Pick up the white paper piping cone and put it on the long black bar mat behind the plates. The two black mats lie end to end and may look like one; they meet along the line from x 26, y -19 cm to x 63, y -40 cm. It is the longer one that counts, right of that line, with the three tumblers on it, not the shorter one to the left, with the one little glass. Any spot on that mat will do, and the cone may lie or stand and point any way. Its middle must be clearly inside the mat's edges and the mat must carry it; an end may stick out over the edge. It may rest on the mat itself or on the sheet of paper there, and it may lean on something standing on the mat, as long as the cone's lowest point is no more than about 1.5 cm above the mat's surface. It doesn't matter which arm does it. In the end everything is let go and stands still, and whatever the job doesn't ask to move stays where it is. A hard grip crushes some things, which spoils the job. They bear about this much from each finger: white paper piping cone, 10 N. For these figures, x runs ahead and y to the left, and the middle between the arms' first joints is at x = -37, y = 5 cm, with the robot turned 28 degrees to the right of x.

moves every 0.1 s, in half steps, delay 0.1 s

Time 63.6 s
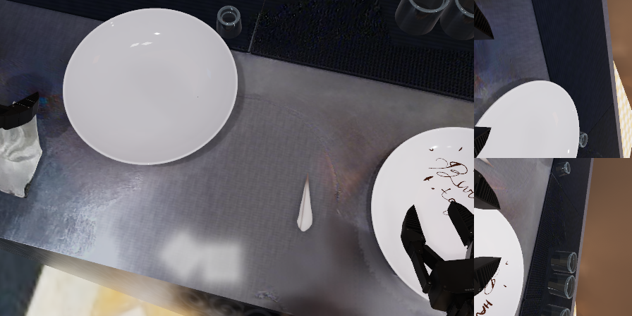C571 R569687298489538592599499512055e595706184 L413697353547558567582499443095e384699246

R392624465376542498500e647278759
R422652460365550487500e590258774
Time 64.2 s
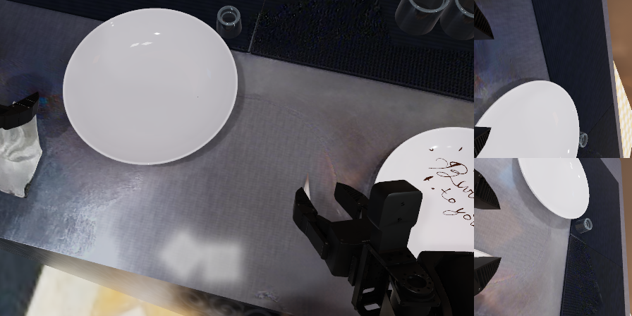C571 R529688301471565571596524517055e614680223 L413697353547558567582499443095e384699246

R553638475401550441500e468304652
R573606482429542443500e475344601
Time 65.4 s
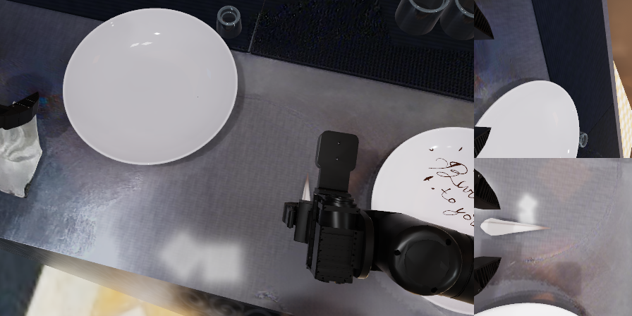C571 R533708298505594535599500488055e610654246 L413697353547558567582499443095e384699246

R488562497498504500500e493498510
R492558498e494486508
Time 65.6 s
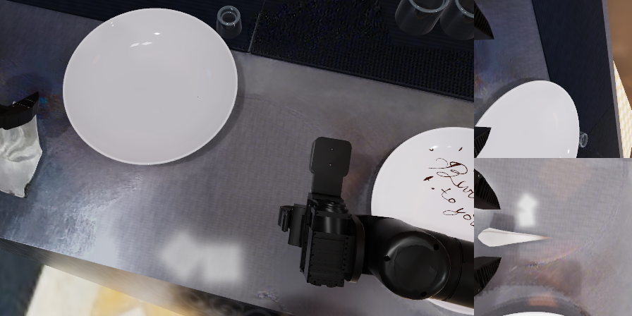C571 R531713298505594534599500487055e609656247 L413697353547558567582499443095e384699246

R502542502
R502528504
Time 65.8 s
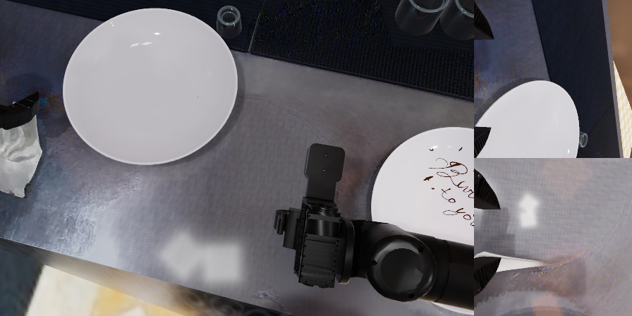C571 R531718298505594534599500486055e608655248 L413697353547558567582499443095e384699246

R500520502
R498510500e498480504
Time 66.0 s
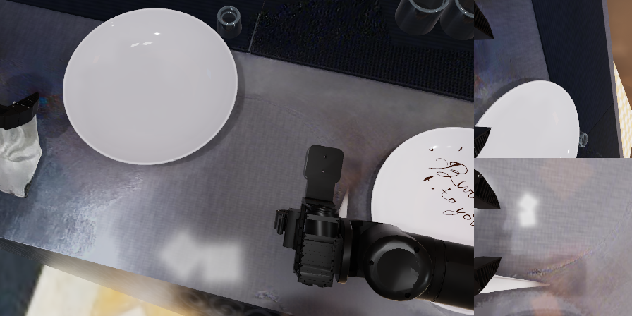C571 R531721298505594534599499486055e608655248 L413697353547558567582499443095e384699246

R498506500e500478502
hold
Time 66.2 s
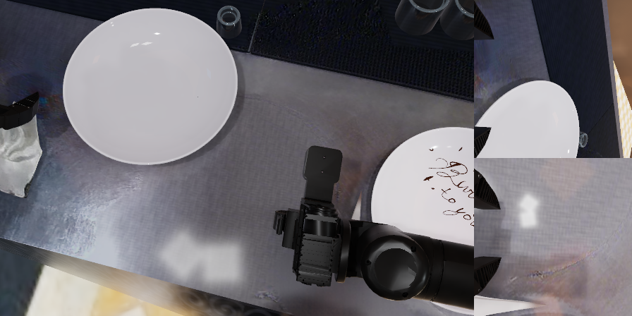C571 R531722298505594534599500486055e608654249 L413697353547558567582499443095e384699246

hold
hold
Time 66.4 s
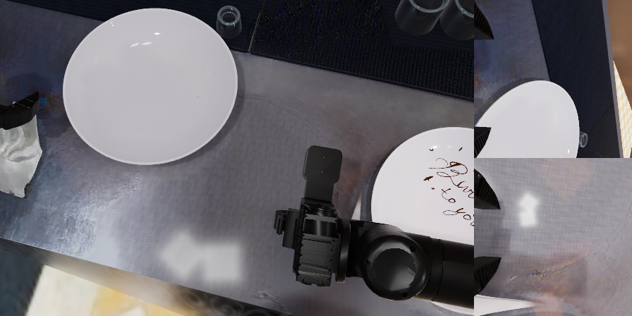C571 R531722298506594534599499486055e607653249 L413697353547558567582499443095e384699246

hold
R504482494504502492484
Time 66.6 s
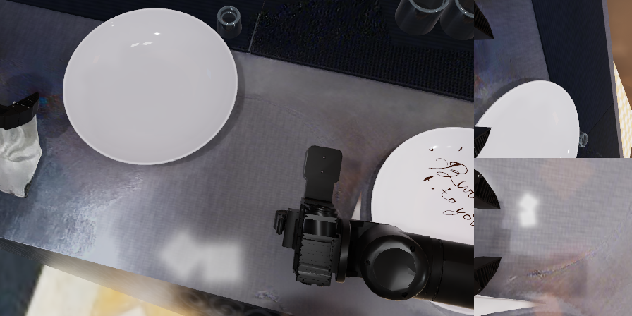C571 R531722298505594534599499486055e607653249 L413697353547558567582499443095e384699246

R509466490507502482484
R515442475514502465487
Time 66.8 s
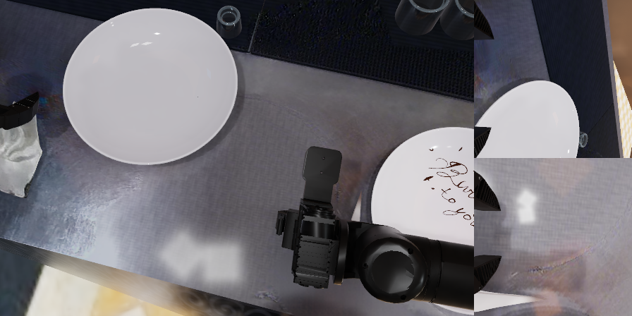C571 R532720298510593535599495484048e606651250 L413697353547558567582499443095e384699246

R520426463518504453495e417314552
R533428448519504447500
